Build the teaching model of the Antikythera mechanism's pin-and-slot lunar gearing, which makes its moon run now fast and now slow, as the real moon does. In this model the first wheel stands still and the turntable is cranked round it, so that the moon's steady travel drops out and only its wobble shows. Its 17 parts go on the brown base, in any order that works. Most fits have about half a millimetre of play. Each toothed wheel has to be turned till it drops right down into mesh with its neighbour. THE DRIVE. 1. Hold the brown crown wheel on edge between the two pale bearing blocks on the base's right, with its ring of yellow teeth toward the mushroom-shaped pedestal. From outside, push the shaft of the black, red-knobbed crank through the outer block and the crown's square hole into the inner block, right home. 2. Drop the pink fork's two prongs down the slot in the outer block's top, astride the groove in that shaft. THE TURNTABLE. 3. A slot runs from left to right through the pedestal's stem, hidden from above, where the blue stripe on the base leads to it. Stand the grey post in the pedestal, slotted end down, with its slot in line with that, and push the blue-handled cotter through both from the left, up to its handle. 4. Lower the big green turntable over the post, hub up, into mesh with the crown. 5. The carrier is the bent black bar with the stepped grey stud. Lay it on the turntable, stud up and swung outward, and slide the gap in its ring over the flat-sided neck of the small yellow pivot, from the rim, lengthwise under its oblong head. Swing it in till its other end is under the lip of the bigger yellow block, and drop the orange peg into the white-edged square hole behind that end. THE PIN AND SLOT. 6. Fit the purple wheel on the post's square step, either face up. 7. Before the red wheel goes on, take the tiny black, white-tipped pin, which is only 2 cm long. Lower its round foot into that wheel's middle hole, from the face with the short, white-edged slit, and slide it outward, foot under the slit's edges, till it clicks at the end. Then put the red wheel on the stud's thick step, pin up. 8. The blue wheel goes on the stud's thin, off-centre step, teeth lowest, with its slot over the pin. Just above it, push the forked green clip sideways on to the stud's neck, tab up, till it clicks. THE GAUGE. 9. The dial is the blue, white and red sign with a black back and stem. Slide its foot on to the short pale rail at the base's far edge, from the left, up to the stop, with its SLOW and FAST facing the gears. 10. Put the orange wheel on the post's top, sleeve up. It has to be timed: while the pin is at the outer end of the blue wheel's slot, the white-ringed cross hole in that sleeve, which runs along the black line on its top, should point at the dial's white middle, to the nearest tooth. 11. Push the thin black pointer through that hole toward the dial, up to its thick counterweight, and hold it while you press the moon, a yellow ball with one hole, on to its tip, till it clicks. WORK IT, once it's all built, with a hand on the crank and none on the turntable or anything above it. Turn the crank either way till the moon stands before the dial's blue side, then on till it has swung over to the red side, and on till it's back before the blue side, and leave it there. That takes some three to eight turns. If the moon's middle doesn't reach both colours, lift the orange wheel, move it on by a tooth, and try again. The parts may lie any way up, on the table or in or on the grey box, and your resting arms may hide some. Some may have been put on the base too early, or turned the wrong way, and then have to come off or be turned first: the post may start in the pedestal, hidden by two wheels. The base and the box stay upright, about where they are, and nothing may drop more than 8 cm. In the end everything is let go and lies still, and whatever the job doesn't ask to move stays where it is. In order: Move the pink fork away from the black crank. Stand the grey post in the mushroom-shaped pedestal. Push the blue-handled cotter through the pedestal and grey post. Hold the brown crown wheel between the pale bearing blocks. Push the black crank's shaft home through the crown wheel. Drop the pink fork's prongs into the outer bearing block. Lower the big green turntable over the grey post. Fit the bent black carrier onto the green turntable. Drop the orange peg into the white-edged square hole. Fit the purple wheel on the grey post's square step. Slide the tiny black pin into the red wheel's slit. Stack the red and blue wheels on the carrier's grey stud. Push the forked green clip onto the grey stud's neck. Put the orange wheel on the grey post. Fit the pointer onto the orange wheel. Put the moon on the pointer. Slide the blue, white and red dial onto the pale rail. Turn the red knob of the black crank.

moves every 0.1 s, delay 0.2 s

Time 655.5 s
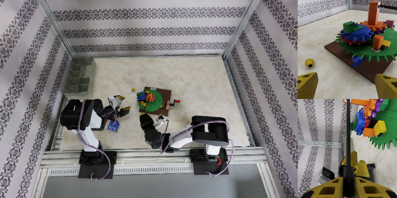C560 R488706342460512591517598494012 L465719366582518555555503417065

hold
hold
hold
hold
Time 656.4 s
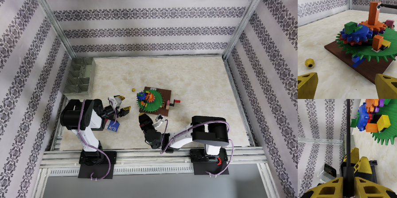C560 R484704340455511588515599495012 L465719366582518555555503417065

R507511500500506496490
R509513503500506496490
R510513505500506495490
R512514506500506495490
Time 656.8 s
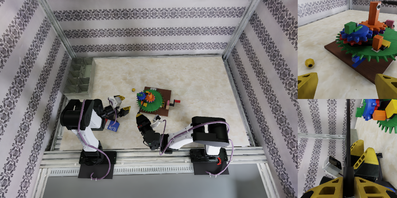C560 R482703339453511587513599495012 L465719366582518555555503417065

R513514506500507495490
R513513507500507495490
R513514507500507495490
R513514507500507495490
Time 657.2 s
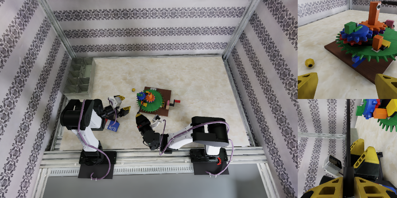C560 R482703339452511587513599495012 L465719366582518555555503417065

R513514506500507495490
R513513506500507495490
R513513506500507495490
R513512506500507496490
R513510505500506496490
R512508505500506497490
R510507504500504498490
R508506503500503498490
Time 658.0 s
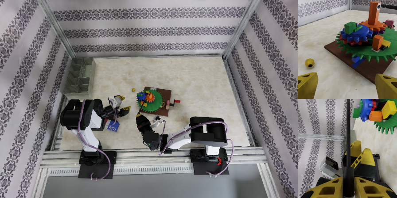C560 R483705339455511589515599495012 L465719366582518555555503417065

R505505501
R502503500
hold
hold
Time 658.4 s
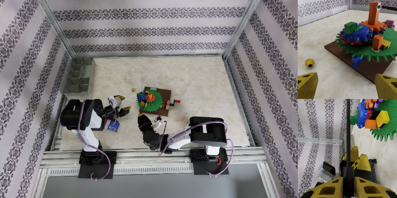C560 R485706340458512590516599495012 L465719366582518555555503417065

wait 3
R499499500
R500499501
R500499502
R500499503
R500499503
R499499503
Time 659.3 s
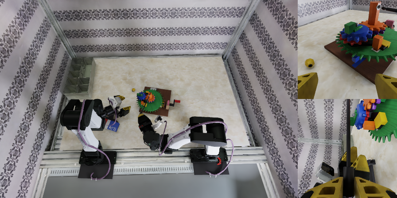C560 R486707341459512590517598494012 L465719366582518555555503417065

R499498502
R498498501
R497498500
R497497499
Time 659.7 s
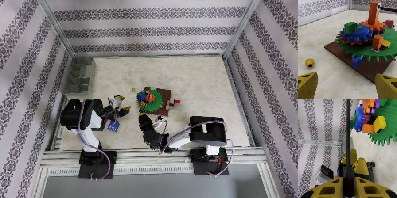C560 R486707342459512591517598494012 L465719366582518555555503417065

R497497499
R497498499
R497497499
R498497500
R498497500
R499497500
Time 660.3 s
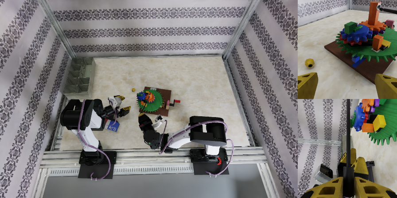C560 R486707341458513590518598494012 L465719366582518555555503417065

R499497500
R500498500
hold
hold
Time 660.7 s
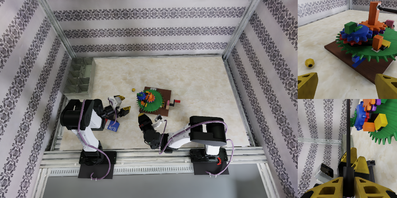C560 R486707341458512590517598495012 L465719366582518555555503417065

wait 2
R501498500
R501498500
R502498500
R502498501
R502497501
R501496502
R500496501
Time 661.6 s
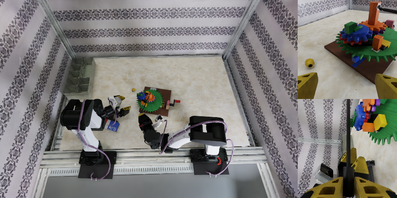C560 R486707342458513590518598494012 L465719366582518555555503417065

R500496501
R500496500
R500496500
R500496500
R500497500
hold
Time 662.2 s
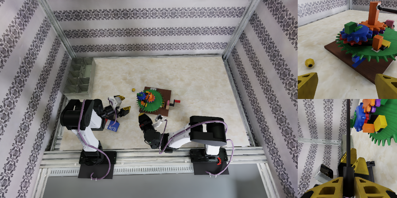C560 R486706342458512590517598495012 L465719366582518555555503417065

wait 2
R501500501
hold
R501500502
R501500502
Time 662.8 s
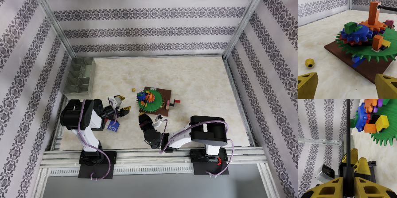C560 R486706342458512590517598495012 L465719366582518555555503417065

R501501502
R502501502
hold
hold
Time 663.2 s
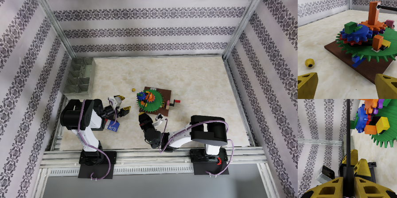C560 R486706343458512590517598494012 L465719366582518555555503417065

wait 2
R500499501
R501499502
R501499503
R501499503
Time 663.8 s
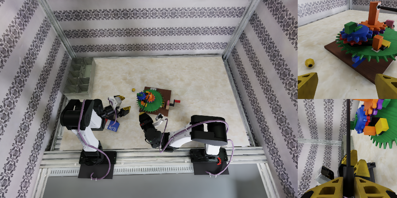C560 R487706343458512590517598495012 L465719366582518555555503417065

R501499503
R501499502
R501499503
R501499503
